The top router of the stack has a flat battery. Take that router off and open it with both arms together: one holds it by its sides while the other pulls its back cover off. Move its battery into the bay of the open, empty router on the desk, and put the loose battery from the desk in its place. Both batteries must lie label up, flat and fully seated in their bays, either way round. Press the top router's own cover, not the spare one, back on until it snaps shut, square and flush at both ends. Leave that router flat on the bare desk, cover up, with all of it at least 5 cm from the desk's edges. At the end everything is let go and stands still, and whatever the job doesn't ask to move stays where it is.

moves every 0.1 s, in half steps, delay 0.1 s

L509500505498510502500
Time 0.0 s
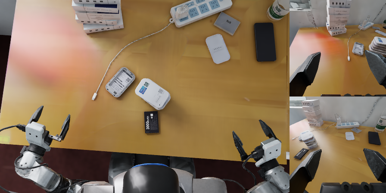C581 R572734266463528589593506537083e557740202 L431737280533526591594495467082e444747214

L519502508497520506500
L540504520494542515500
L559506526492558519500e445462508
L572508532489572523500e434450521
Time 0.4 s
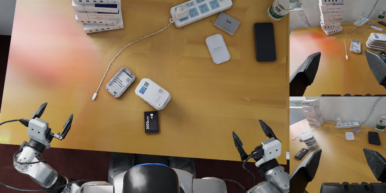C581 R572734266463528589593506537083e557740202 L434737281544531584589499454082e440745215

L582508531488578519500
L580508531488578519500
L578510528486578520500
L575512526485576524500e467436582
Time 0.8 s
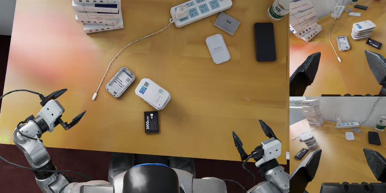C581 R572734266463528589593506537083e557740202 L448738287571544555559506420082e430736223

L573514524485574524500e473424583
L577516520485572526500
L583516519487570524500
L586518513487566528500
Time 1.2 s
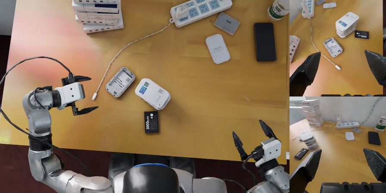C581 R572734266463528589593506537083e557740202 L461740292578560517517506402082e427723239

L585520509489562531500
L591520504494556535500
L595518502498552534500
L598516497506542538500
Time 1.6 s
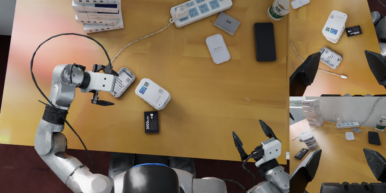C581 R572734266463528589593506537083e557740202 L478743293565574486477502403082e434713255

L599512499512536539500
L602512499518532538500
L603508503520530536500e592460548
L577520506519520528500e574466532
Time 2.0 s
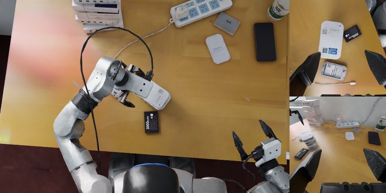C581 R572734266463528589593506537083e557740202 L496747291541588475452498412082e447710265

L553532508514512521500
L529530507507504507500
L517516512506500501500
L506500515506498497500
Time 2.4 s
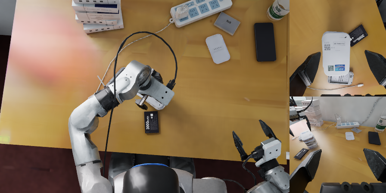C581 R572734266463528589593506537083e557740202 L504754289527593477445495417082e457708269

L508490513506498495500e502484502
L508482513506498495500e502480502
L509480509504498496500
L511480509504500496500
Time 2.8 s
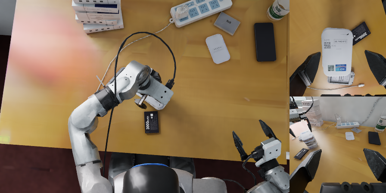C581 R572734266463528589593506537083e557740202 L503756290526594478445495416082e457707269

L511478511506500495500
L511482509503498494500
L509488505
L504494504
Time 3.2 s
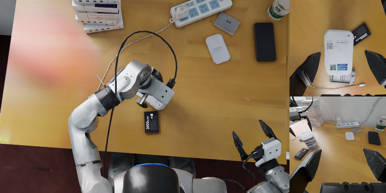C581 R572734266463528589593506537083e557740202 L504754291528594479445498416082e457706269

L502496502
hold
hold
hold
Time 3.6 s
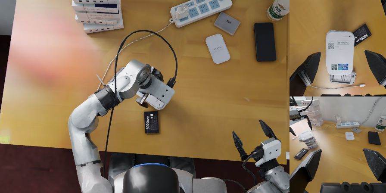C581 R572734266463528589593506537083e557740202 L505754291529593479446498416082e457706269

hold
L502506502
L504512502
L504524502502502502500
L502532502
L498530500
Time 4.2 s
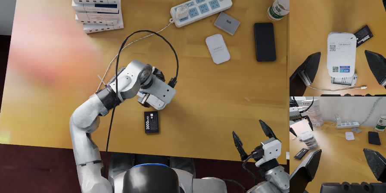C581 R572734266463528589593506537083e557740202 L506755291530593479445499416082e458707270

L496524502
L494516501e500492500
L494512501e500490502
L494508497
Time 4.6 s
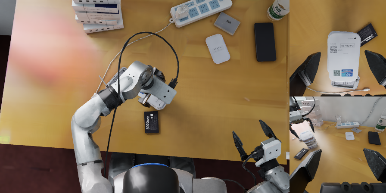C581 R572734266463528589593506537083e557740202 L506758292529594481445500416082e459708270

L496508496
L496504498
L496504500
L498502500
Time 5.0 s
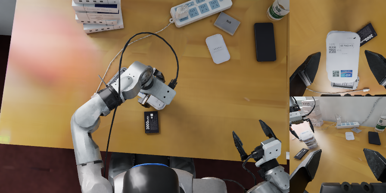C581 R572734266463528589593506537083e557740202 L506759292529594480445499417082e459707270

hold
hold
hold
L500500498500500500468
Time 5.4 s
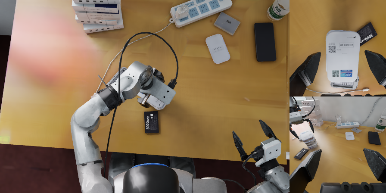C581 R572734266463528589593506537083e557740202 L506759292528594480445499416082e459707270

L500500500500500500468
L500500500500500500481
L500500500500498500488
L500500500500500500488
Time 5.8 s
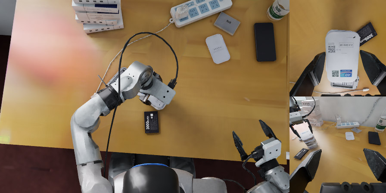C581 R572734266463528589593506537083e557740202 L506759292528594480445499416063e459707270

L500500500500500500488
hold
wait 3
R490500503500490498500 L500496500
R483500506500480496500 L500490500
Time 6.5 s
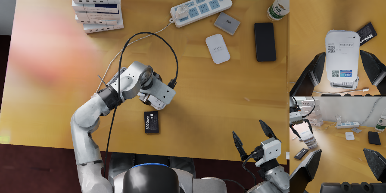C581 R572734266463528588593506537083e558739202 L506759292528594480445499416063e459707270

R461500514497456492500 L500478500
R444500520495440490500e557466510 L500466500
R432500522495426489500e569458521 L497446492497488490490
R422498521495420492500 L496432484494476481490
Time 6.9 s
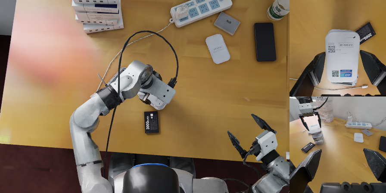C581 R565734269443534575580502560083e564736205 L505755292528594481446500416063e457705269

R420498523497422492500 L491434473491458469490
R420500523495424492500 L494444462489448459490e416492465
R416502523495428490500e545460578 L491456459487444457490
R412502526495432490500e538458586 L495462456487446457490
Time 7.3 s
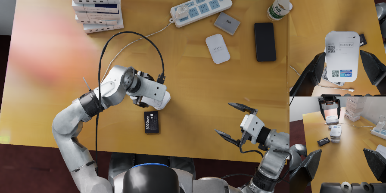C581 R552733274418540541544499590083e573730215 L502746289548587487471502404063e445703265

R399500531495440494500 L500468462490456463490
R393498536496448496500 L499468470493462469490
R389504534496460496500 L502474482498476478490
R389510534495468494500e482480593 L503480488498484484490
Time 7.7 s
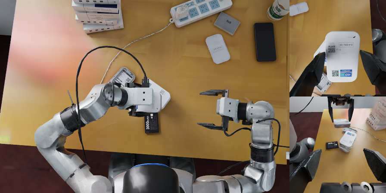C581 R534732280411544508508499600083e577725231 L501741283566575498498499400063e435705258

R404522525497480494500e483486566 L503488494501494492490
R417526513496488496500 L502494496
R442520504
R458510503
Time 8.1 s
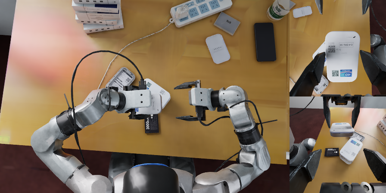C581 R518736283412547496496501600083e574724242 L501740282570572501502499400063e433705256

R480502504
R491494507
R497488508506500501500
R497486508506500501500
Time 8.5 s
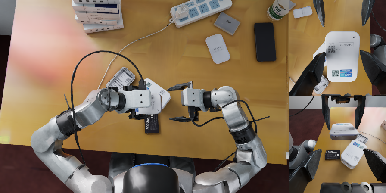C581 R514739283412547495496503600083e572725244 L501740282570571501503499400063e433706256

R497486508506500501500
R497486508506500501500
R499490506
R498494504
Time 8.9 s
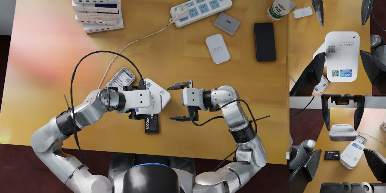C581 R514738283412547495495502600083e572725244 L501739282570571501503499400063e432706256

R498496502
hold
hold
hold
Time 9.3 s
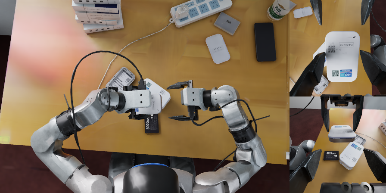C581 R514737284412547496496500600083e572725244 L501739282570571501503499400063e432706256

hold
R492504501500500504500
R484506500501500506500
R462516498502498514500
R447526496500498518500
R435530495498498518500
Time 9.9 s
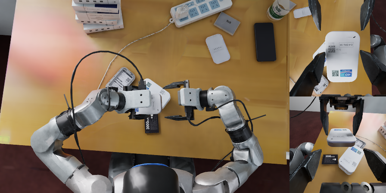C581 R509738284409541496495499600083e570728245 L501739282570571501503499400063e432706256

R433534497499500512500
R441532496
R449528496
R465520496
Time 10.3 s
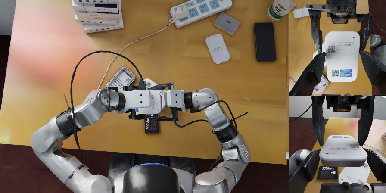C581 R498742284406534496495498600083e564734245 L501739282570571501503499400063e432706256

R475514495
R487510495
R493506495
R498504496
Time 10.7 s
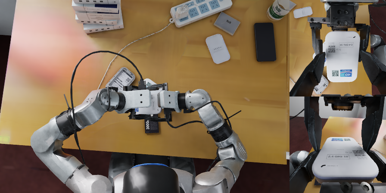C581 R495744284406534497496498600083e562735246 L501739282570571501503499400063e432706256

R498504496
R498504496
R498504496
R498502496
R498500496
hold
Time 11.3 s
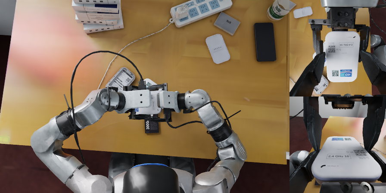C581 R495745283406535496495499600083e561735246 L501739282570571501503499400063e432706256

hold
R498500498500498500462
R500500498500500500462
R500500500500500500475
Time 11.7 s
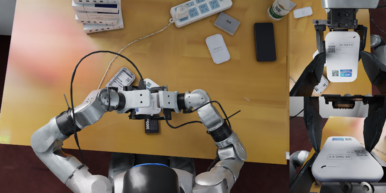C581 R494745283406535496495499600066e561735246 L501739282570571502503499400063e432706256

R500496500500500502483
R500498500500500502483
R500496500500500502483
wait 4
R500500500 L498496500
R500502500 L496492500
R502506500 L492484501
R504512500 L488476499
